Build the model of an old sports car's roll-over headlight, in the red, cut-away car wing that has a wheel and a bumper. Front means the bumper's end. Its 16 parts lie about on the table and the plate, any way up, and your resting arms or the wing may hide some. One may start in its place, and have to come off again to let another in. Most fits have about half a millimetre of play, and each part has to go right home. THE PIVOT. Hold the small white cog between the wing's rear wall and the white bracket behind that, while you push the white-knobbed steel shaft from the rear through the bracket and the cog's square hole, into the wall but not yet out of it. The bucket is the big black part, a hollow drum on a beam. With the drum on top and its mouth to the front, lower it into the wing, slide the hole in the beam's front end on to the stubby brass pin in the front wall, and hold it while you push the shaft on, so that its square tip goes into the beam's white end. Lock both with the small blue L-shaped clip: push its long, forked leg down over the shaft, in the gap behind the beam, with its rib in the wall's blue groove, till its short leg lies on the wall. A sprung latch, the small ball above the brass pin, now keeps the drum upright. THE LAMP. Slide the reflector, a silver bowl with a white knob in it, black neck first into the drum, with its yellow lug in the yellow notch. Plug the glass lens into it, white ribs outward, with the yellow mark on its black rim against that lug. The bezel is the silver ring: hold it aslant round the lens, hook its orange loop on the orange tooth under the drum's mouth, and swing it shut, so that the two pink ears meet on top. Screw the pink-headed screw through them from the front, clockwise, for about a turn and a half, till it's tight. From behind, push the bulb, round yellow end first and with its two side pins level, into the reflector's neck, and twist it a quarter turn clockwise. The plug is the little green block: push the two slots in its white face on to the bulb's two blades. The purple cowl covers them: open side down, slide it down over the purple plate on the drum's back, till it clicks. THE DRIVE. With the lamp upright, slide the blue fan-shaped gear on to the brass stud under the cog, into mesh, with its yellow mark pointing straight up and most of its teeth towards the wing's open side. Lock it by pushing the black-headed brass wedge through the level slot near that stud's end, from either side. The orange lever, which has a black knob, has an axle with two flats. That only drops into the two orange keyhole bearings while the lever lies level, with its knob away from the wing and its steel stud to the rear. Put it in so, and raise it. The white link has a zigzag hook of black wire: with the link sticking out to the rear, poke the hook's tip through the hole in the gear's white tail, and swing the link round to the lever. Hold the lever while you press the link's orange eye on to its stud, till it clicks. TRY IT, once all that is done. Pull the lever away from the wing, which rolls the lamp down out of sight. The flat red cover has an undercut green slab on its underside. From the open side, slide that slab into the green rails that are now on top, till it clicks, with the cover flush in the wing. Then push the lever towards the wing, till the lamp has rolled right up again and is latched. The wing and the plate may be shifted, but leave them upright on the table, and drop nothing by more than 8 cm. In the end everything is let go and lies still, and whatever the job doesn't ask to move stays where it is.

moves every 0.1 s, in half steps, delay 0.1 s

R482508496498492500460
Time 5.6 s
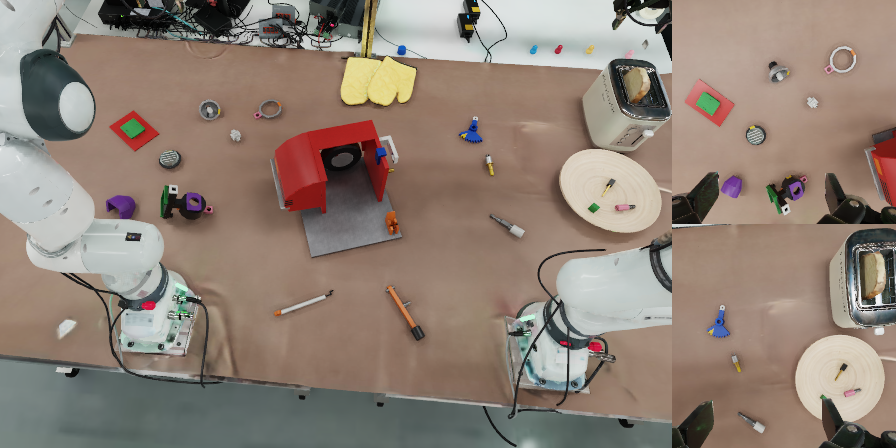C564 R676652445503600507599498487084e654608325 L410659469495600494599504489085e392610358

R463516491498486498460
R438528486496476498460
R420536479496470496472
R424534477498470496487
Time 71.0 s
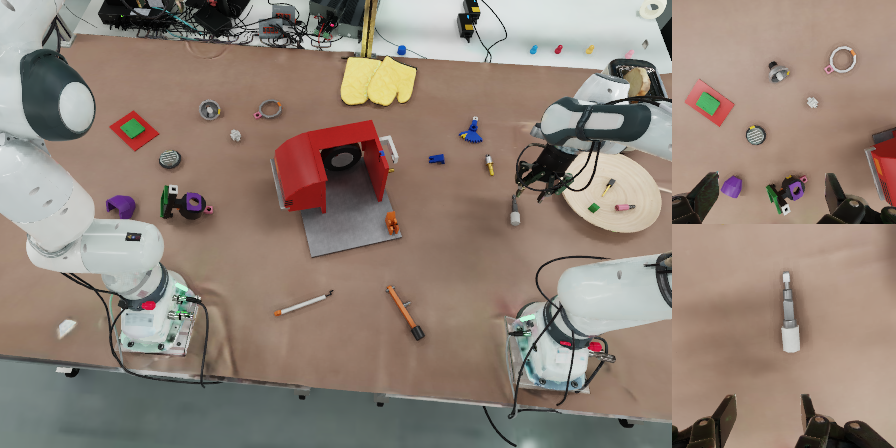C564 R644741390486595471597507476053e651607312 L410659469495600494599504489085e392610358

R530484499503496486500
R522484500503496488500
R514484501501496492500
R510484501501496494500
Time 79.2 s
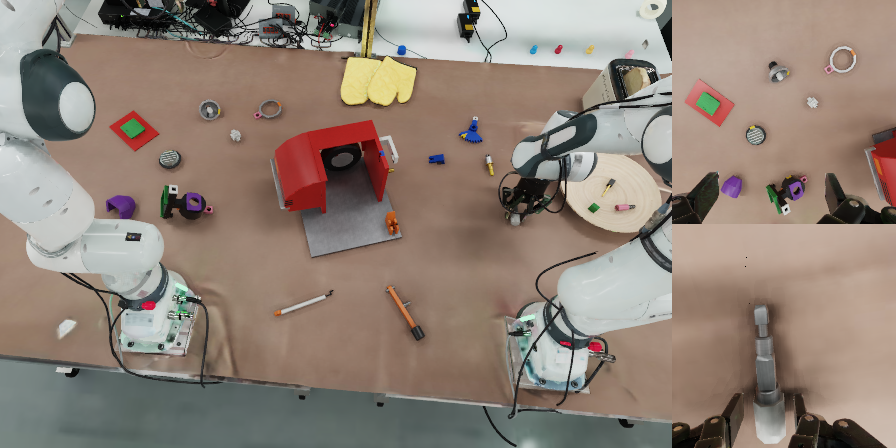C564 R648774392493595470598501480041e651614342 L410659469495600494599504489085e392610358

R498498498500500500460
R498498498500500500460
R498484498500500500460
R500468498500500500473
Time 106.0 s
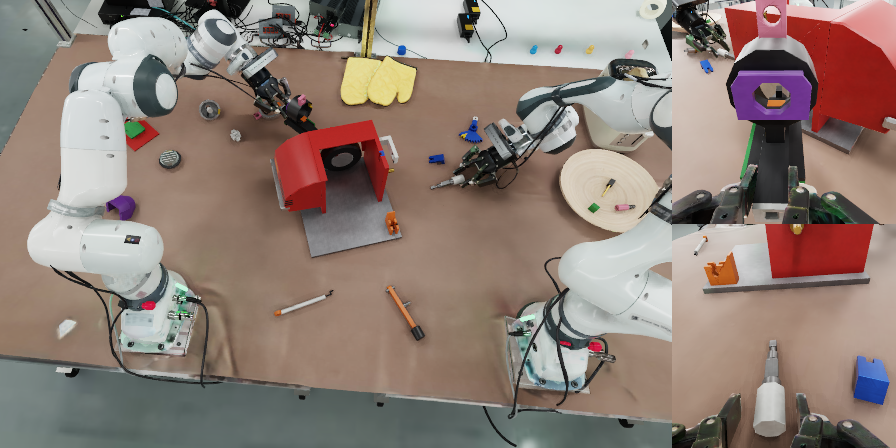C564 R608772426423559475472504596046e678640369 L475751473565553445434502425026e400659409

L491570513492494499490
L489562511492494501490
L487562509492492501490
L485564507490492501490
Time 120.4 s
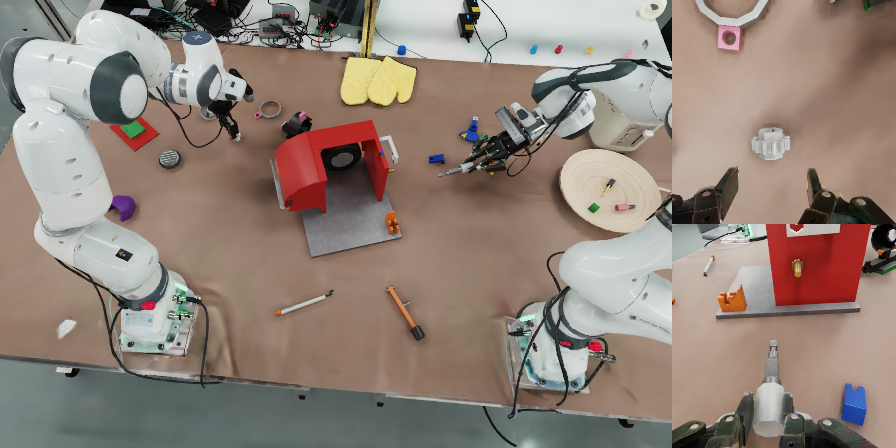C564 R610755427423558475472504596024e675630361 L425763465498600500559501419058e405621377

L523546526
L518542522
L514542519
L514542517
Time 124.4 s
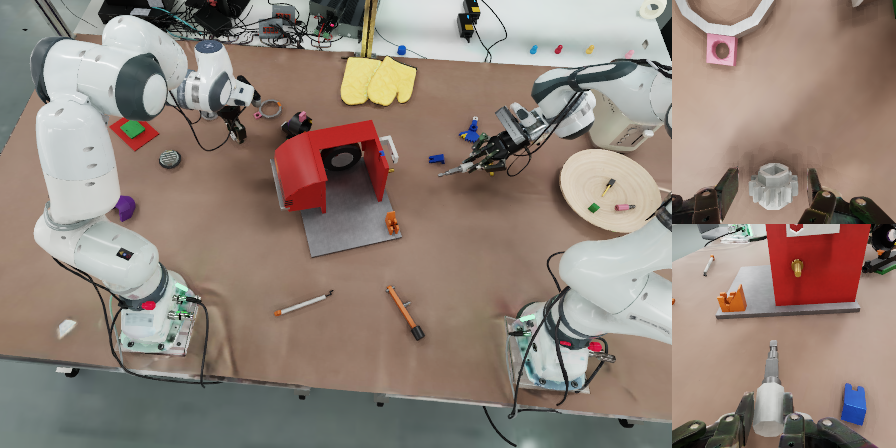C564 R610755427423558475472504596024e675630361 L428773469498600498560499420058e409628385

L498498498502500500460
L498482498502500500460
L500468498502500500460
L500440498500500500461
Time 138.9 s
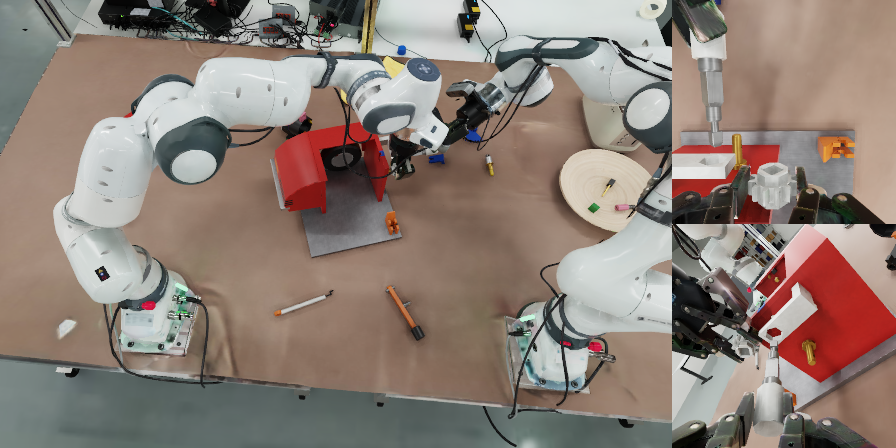C564 R578733426424534445484572568024e665639373 L552733407498600500523500403039e443637366

R492494501490498499490 L484504503498498504490
R496494498492498501490 L480504504
R498494498 L476506502499498506490
R498496496 L472506503499498508490
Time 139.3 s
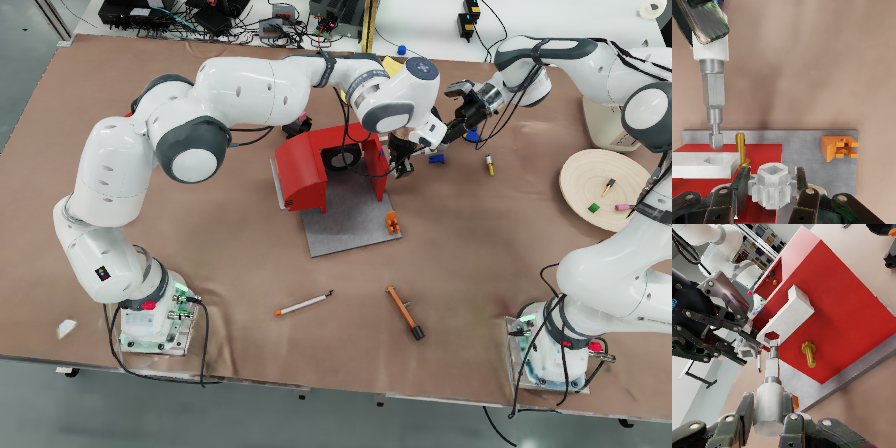C564 R577733427424533445485574565024e665640374 L551733409498600500523500403039e443637367

R498494496 L470506501499500508490
R500494496 L470504499499500508490
R500494496 L474502498499500506490
R500494496 L478500496
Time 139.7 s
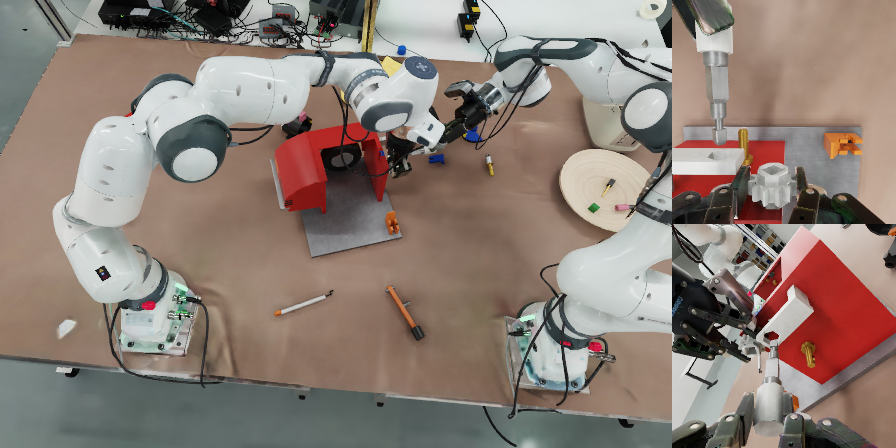C564 R577733427424533444484574565024e665641374 L550734409497600499524500403039e443637367

R498496498 L480500496
L480500496
L480500496
L480500496
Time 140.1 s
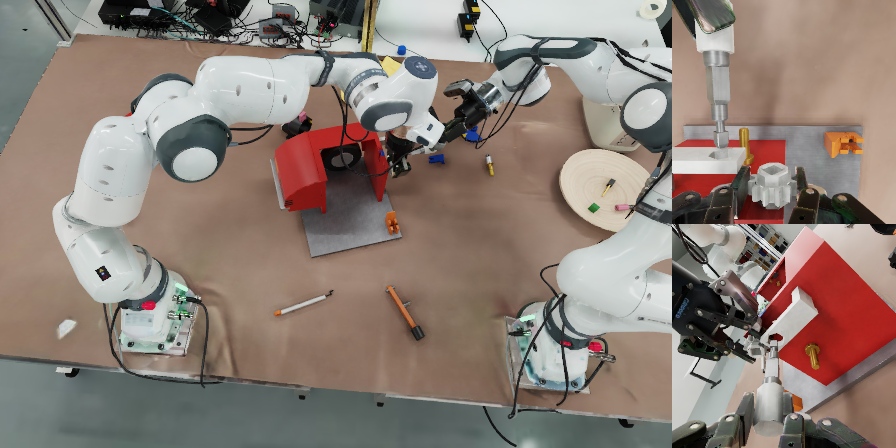C564 R576732427424532443483575564024e665641374 L550734409497600499524500403039e443637367

R504502500 L478500502
R504502500 L477500510
L475500516
L474502524
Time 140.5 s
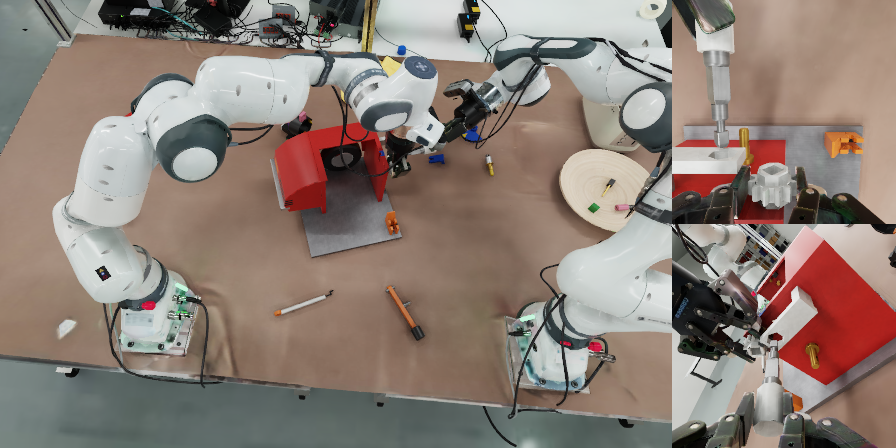C564 R577732427424532443483575564024e665641374 L550734410497600499523500403039e443637367

L473502531
L473502535
L473504537
L473504537
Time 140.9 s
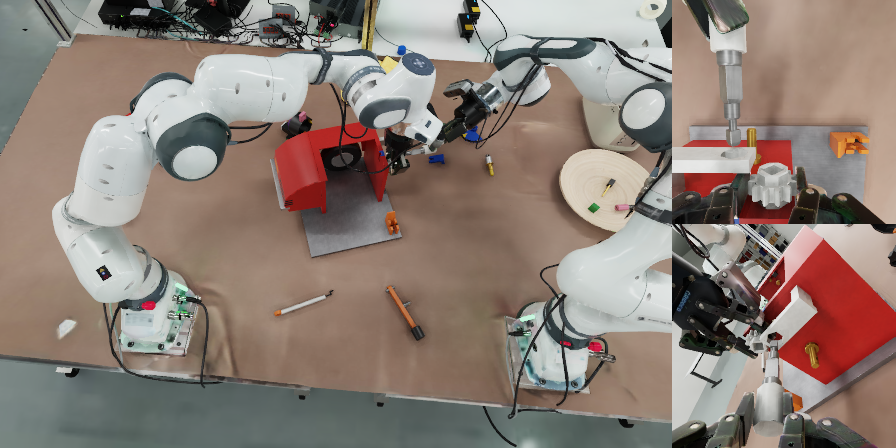C564 R577733427424532443483575564024e665641374 L549734412497600499523500403039e443637368

L477506528
L478506524
L482506520
L484506520500500504490
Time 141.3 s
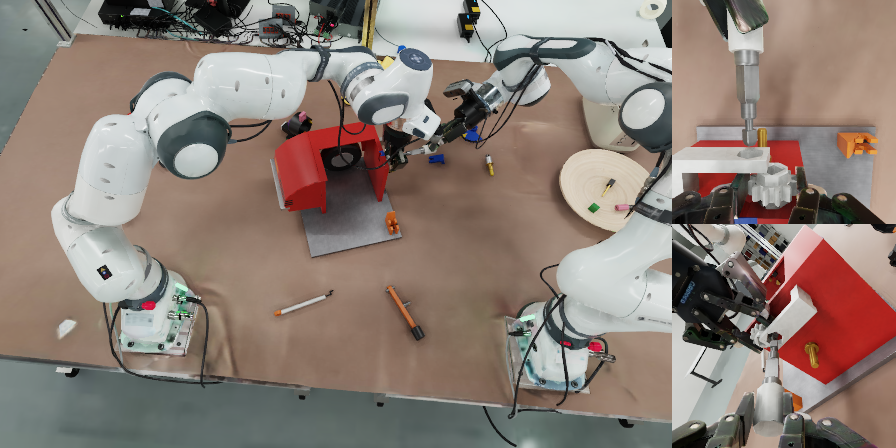C564 R577733427424532443483575564024e665641374 L548734415498600499523500403039e442637369

L486506519
L488506523
L490508527
L493508529500500502490
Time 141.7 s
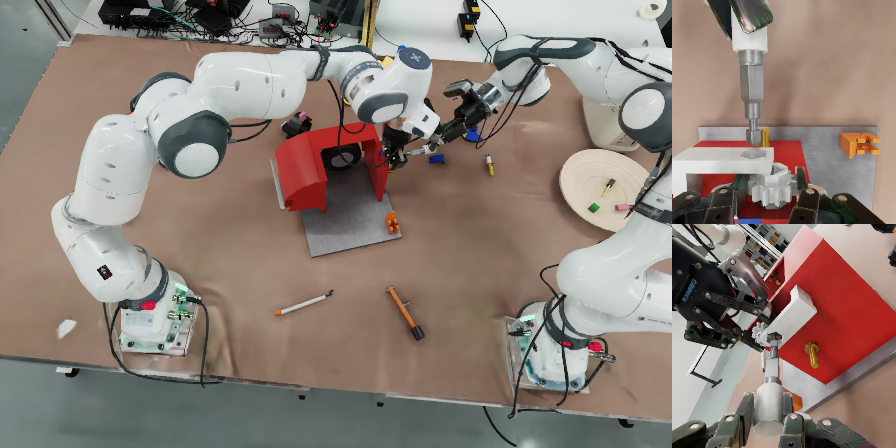C564 R577733427424532443483575564024e665641374 L548734416498600499523500403039e442638370

L494508527
L496506520
L497504514
L499502510
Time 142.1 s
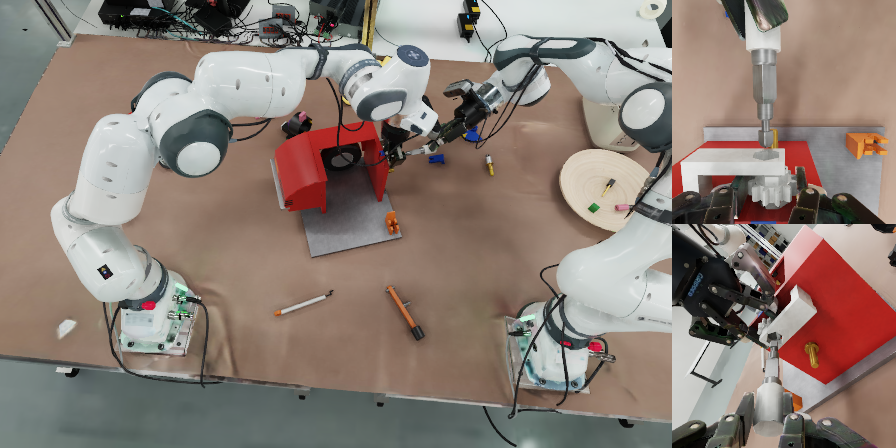C564 R577733427424532443483575564024e665641374 L548735418498600499523500403039e443638370

L499502508
L499502508
L499502506
L499502506
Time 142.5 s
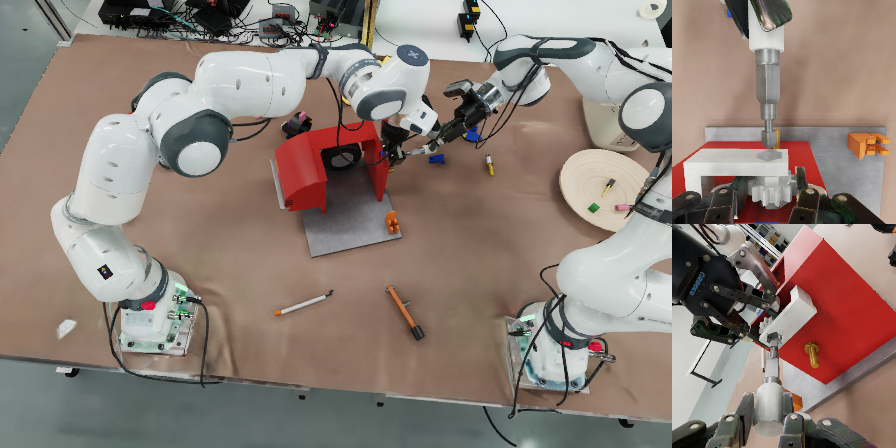C564 R577733427424532443483575564024e665641374 L547735419498600499523500403039e443639371

L499500506
L499500506
L499500506
L499500506
L499500506
L500500504
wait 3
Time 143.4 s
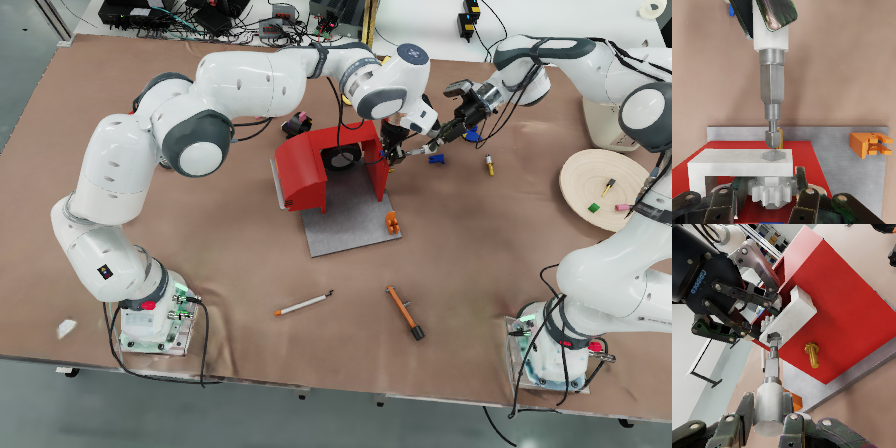C564 R577733427424532443483575564024e665641374 L547735420497600499523500403039e443639371

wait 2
R496500498
R492500497
R486500495
R479500494
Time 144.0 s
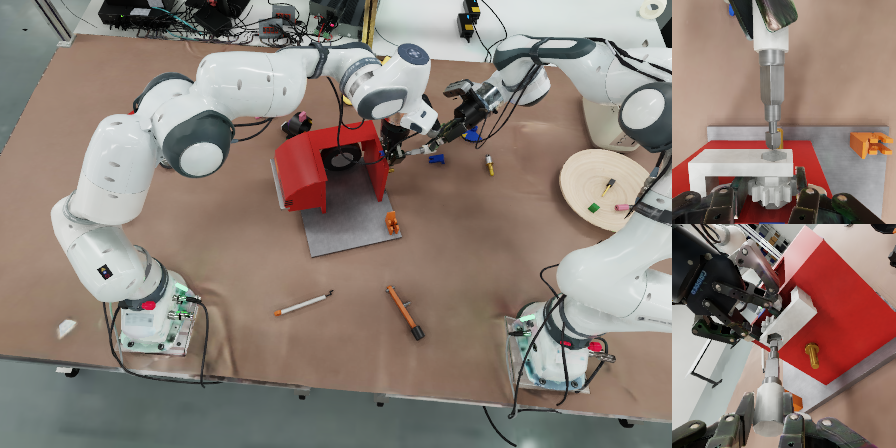C564 R576732427424532443483575564024e665641374 L547735420497600499523500403039e443639371

R475502492
R473502492
R471504493
R469506495
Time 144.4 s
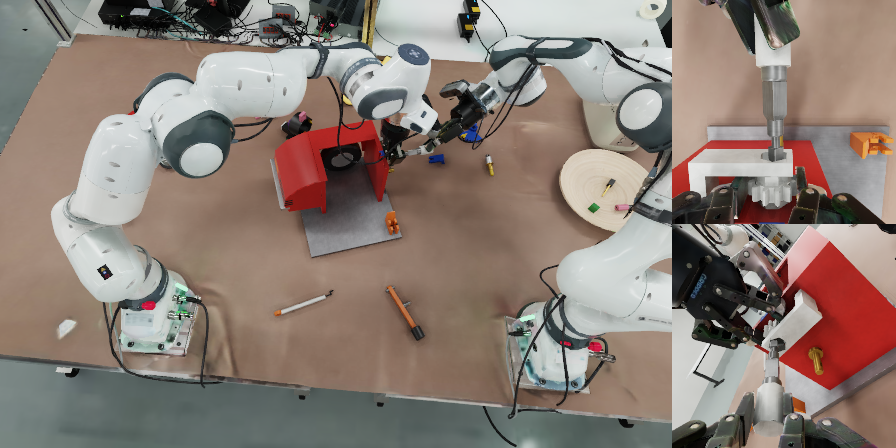C564 R573732425425531442482575563024e663641375 L547735420497600499523500403039e443639371

R467506493
R465506493
R463504489
R463504489
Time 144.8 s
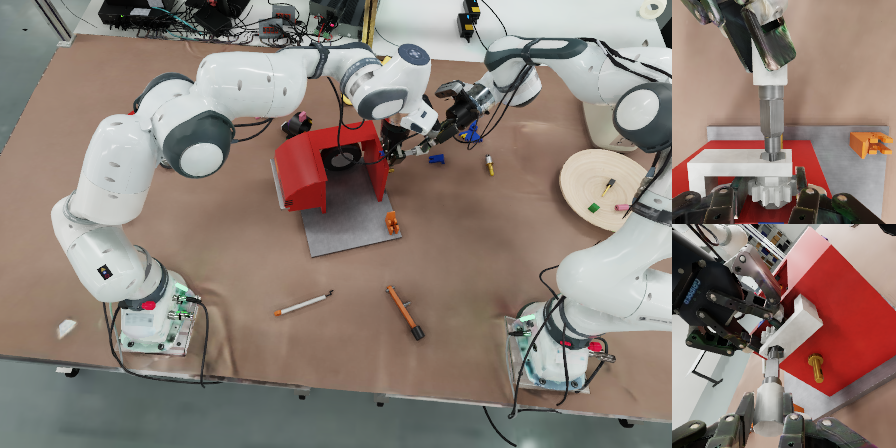C564 R570732425425531442482575564024e662641375 L547735419496600499523500403039e443639371

R471506491
R475506490
R477506492
R477506492498504496490
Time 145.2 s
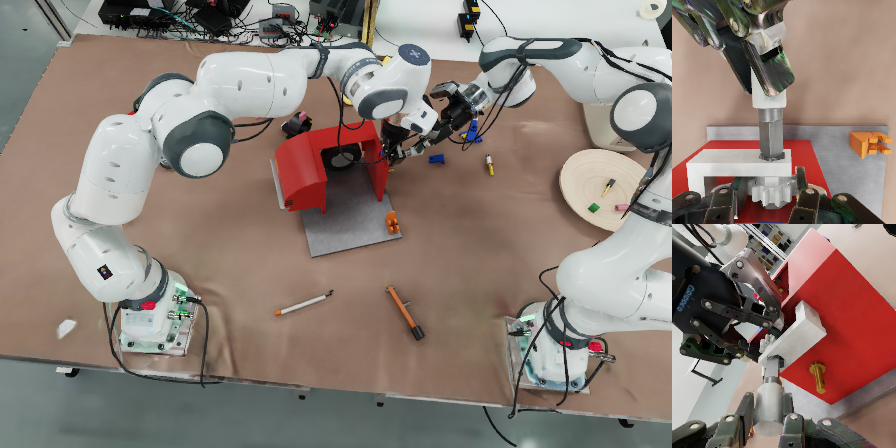C564 R567732424425531442481574564024e661641375 L547735419496600499523500403039e443639371

R473504490498504496490
R469504491498504496490
R471502491496504496490
R475502492
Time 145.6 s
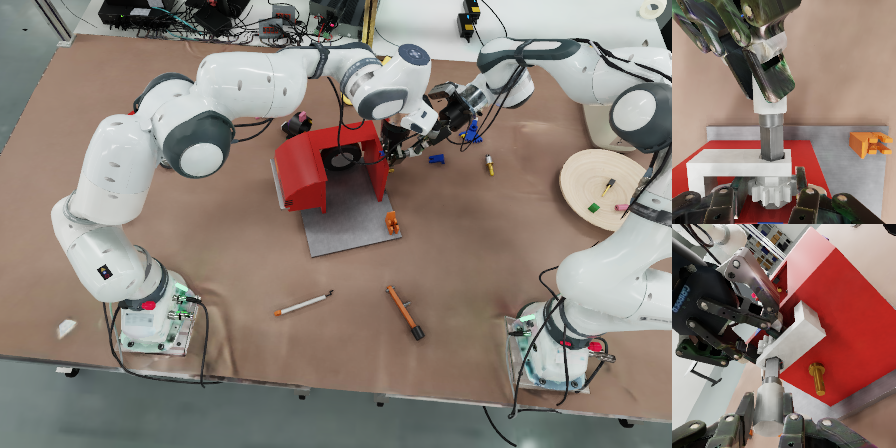C564 R565732424425532442482574564024e660641375 L547735419496600499523500403039e443639371

R483502494
R487500495
R489502495
R489502495
R489502495
R489502495
R489502495
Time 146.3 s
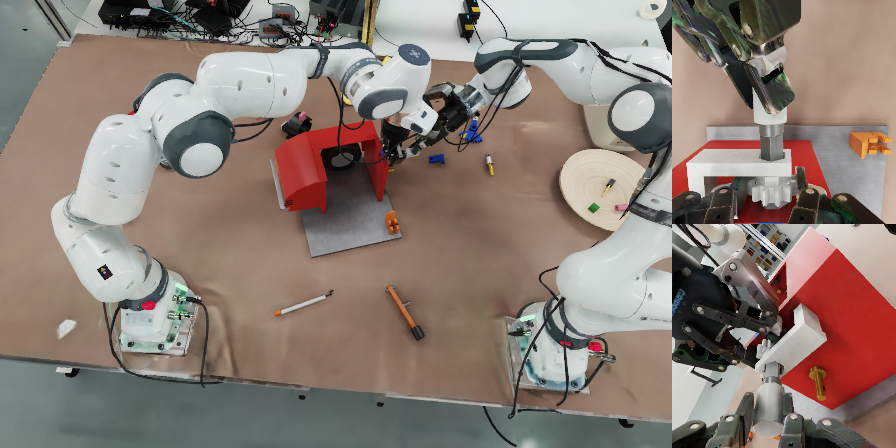C564 R564732424425532442482575564024e659641375 L547735419496600499523500403039e443639371

R491502495
R496502496
hold
hold
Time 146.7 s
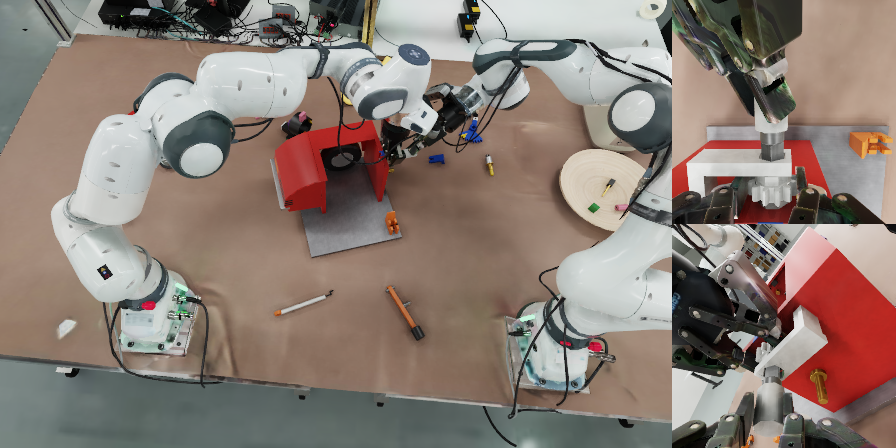C564 R562732423425532442483576563024e659641375 L547735419496600499523500403039e443639371

hold
hold
hold
hold
hold
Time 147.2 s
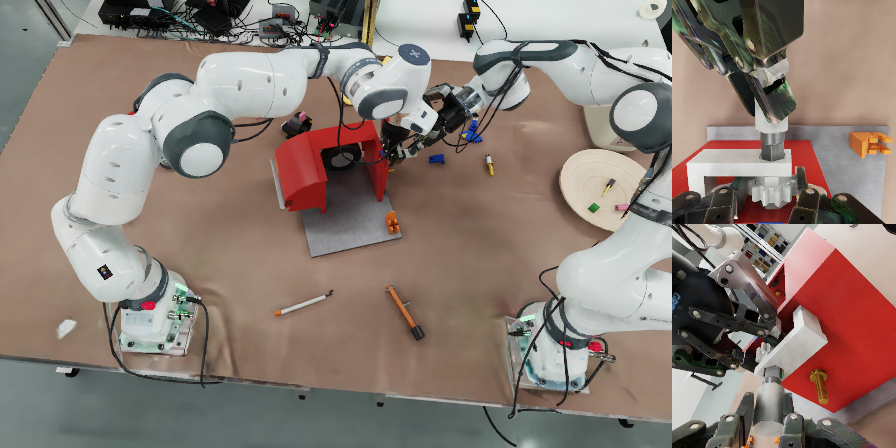C564 R562732423424531443484576563024e660641375 L547735419496600499523500403039e443639371

hold
L500500500500500500514
L500498500500500500508
L500498500500500500508
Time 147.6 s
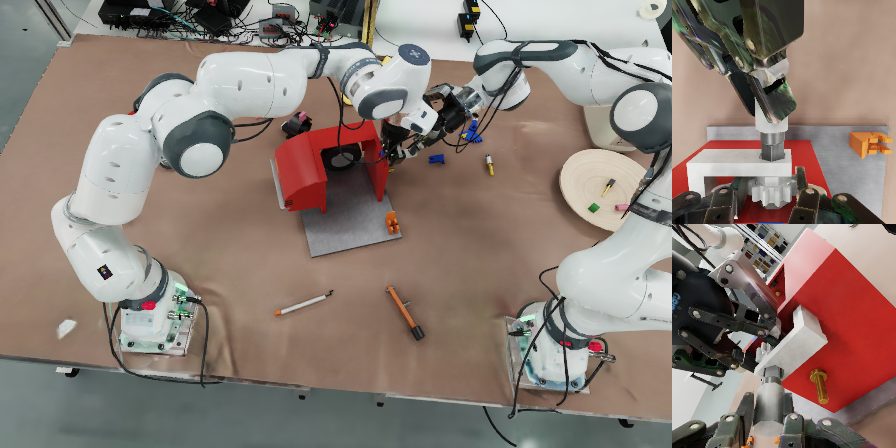C564 R562733423424531443484576563024e660641375 L547735419496600499523500403044e443639371

hold
L500494500
R500498500 L500488500
R498498500 L500474500
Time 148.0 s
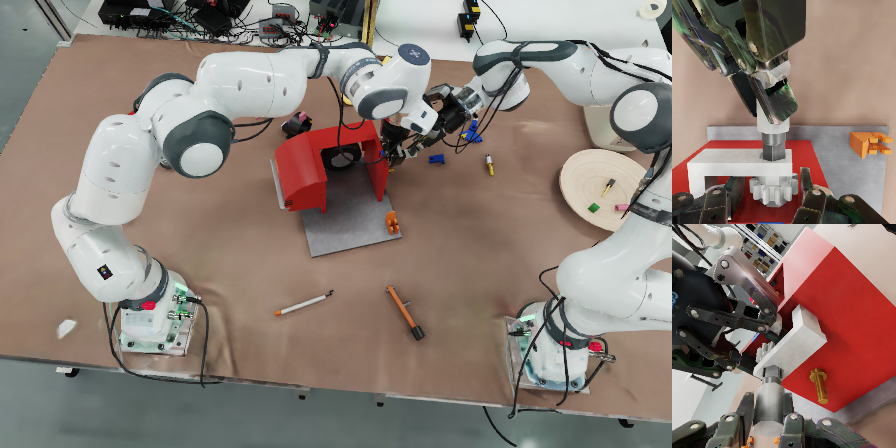C564 R562733423424532443484576563024e660641375 L547735420497600499523500403046e443639371

R496498500502498502490 L500462498
R496498500 L494440499
R496498500 L490420499
L473406509502492504495
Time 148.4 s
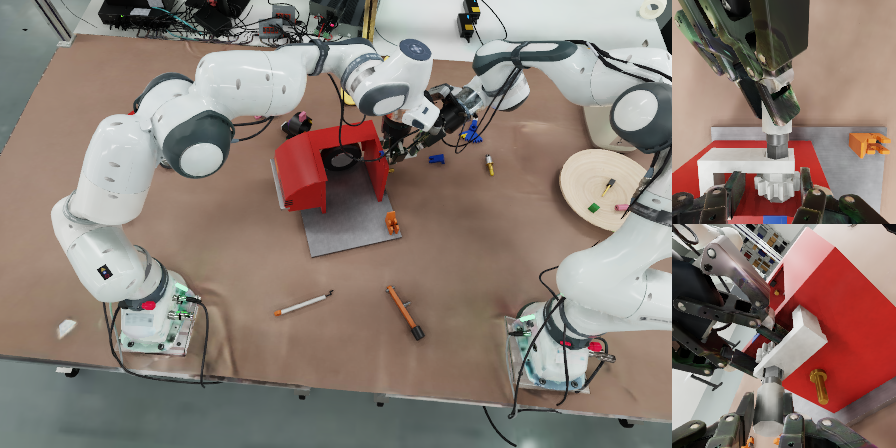C564 R562733423424532443484576563024e660641375 L548730421497600500524500403046e443639371

L455402518503484508495
L455426514503484508500
R498500500500498500490 L436452524503482508500
R498500500498498500490 L425476535503480508500
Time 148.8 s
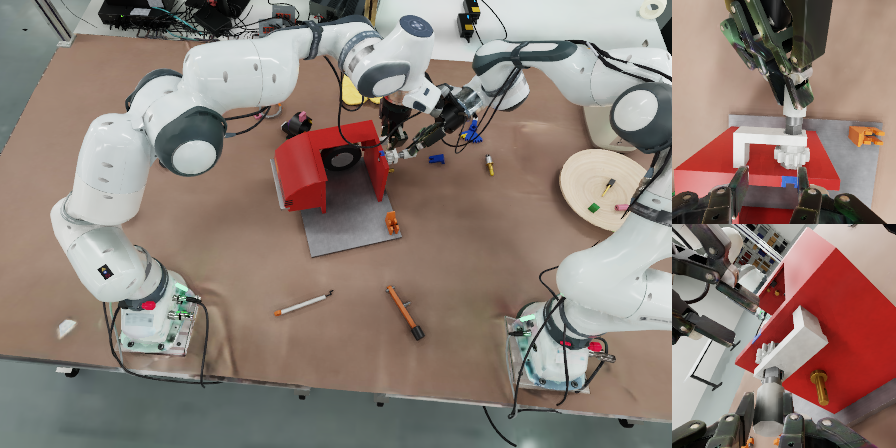C564 R562733423424532443484576563024e660641375 L544719424496600501530502405041e440636370

R498500500496498498490 L413488538503480510500
R498500500492498499490 L399494539503480508500
R498500500488498497490 L395494538501482508500
R498500500484498497490 L391494536503482506500
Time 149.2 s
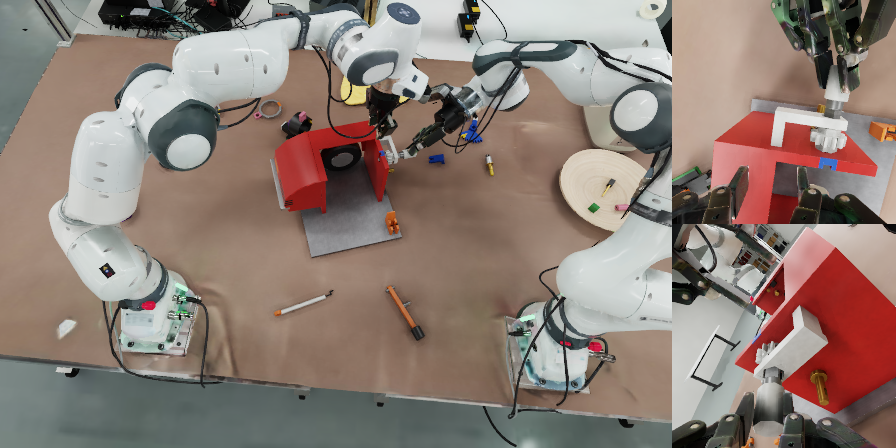C564 R562733423424532443485577562024e660641375 L534719433493600501539504408041e437633371

R500500500486496497490 L414494524502486502500
R500502502484496499490 L416496522502486500500
R500502502482496500490 L413498520502486500500
R500504502478496500490 L406498525500484498500
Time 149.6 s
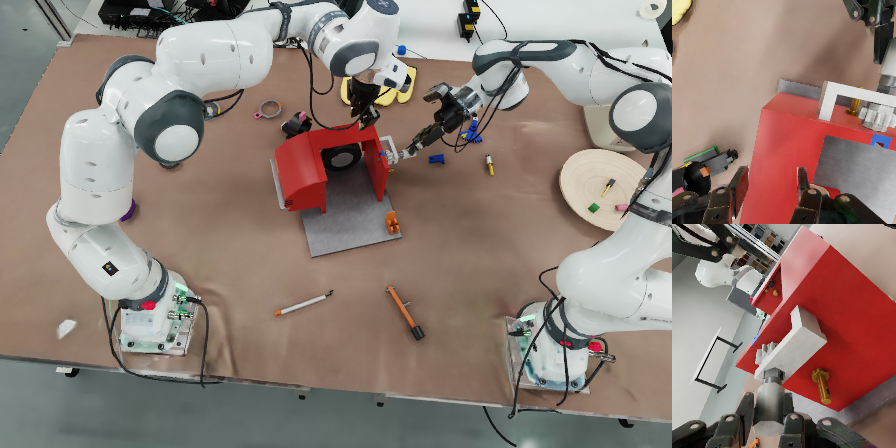C564 R562732423425531442487580559024e660642375 L523719440491600502545506411041e431630372

R500504502480496500490 L421498515500486498500
R500504502480496500490 L419496516500486496500
R500504502480496500490 L417498512500484496500
R500504502478496500490 L409500514498482496500
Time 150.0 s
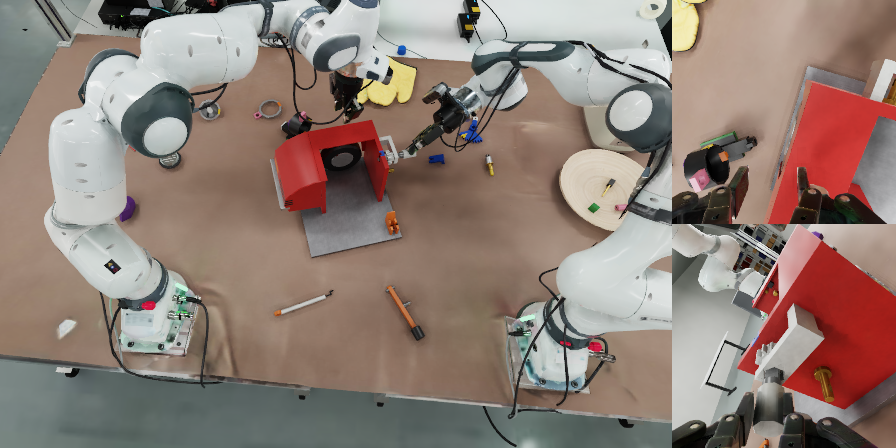C564 R562732423425528440488584554024e660643377 L513720446491600503551507414041e427626372

R500504502482496500490 L422498505498486496500
R500504502480496500490 L420500507497484494500
R500504502480496500490 L418502506497482492500
R500504502478496500490 L408506509497480492500
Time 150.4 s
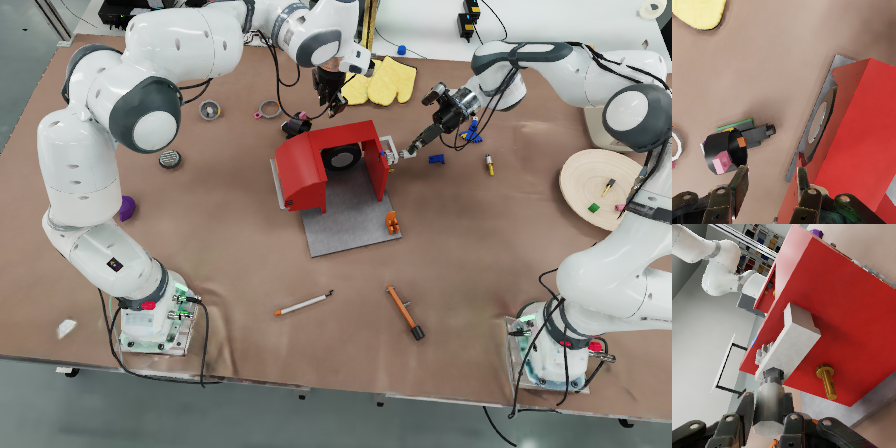C564 R562732423425525439489587549024e660645378 L503721451491600503556508418041e422624371

R500504502482496500490 L424504501497484492500
R500504502480496500490 L424508501499480490500
R500504502480496500490 L429508497499480490500
R500502502480496500490 L429510495499478490500
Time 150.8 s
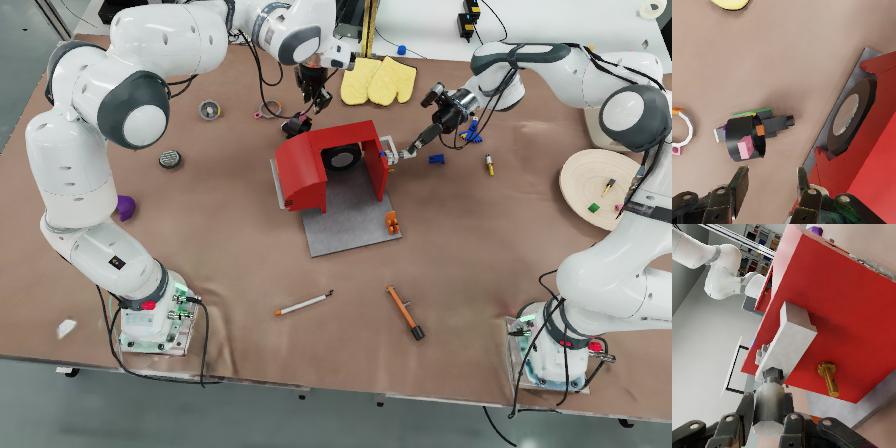C564 R562732423425523437491590543024e660647379 L493723456492600502563507423041e418621371

R502504502482496500490 L433510492497478490500
R502504502484496501490 L445506489497482492500
R502504502484496501490 L459508486497482492500
R502504502482496500490 L470508483499482490500
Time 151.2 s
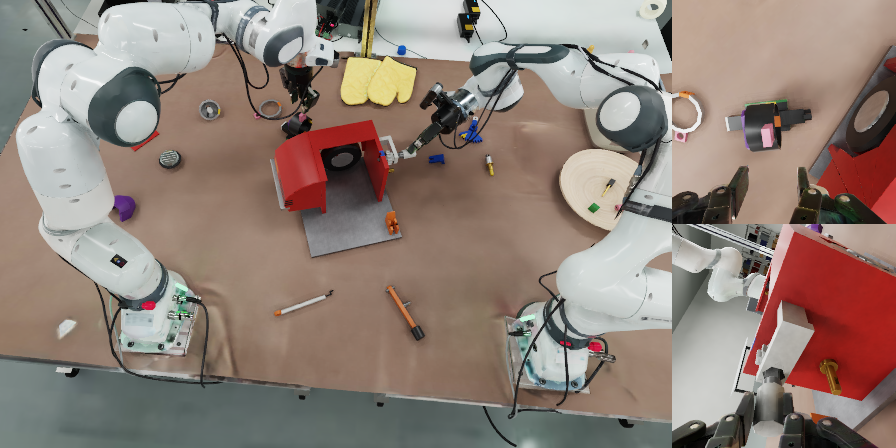C564 R562732423426520436492592539024e659649380 L484726458494600502570505429041e415620370

R502504502482496500490 L478510480499482490500
R502504502482496500490 L480510480499484490500
R502504502484496501490 L480506480497486492500
R502504502478496500490 L484500479497488494500
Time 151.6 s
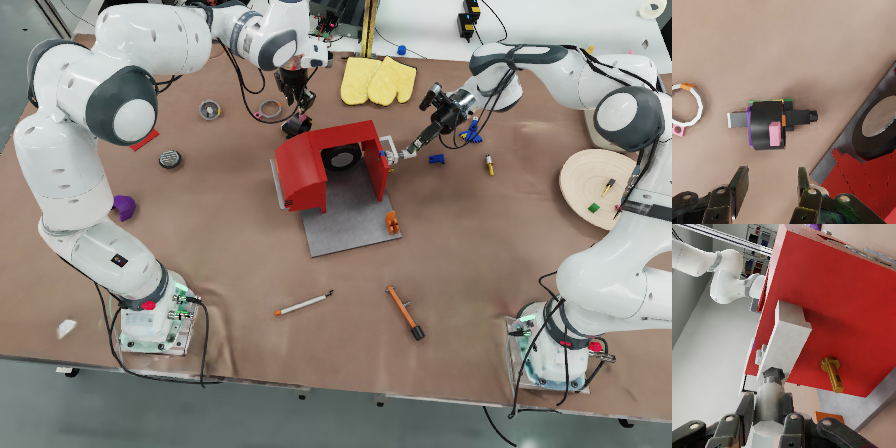C564 R562732423426518435493594534024e659651381 L482728459497600502575504433041e414619370

R502504502474496498490 L486494479497492494500
R502506502470496499490 L490492481499494494500
R500506502468498499490 L492490481499496494500
R500506502468498499490 L490490479499496494500
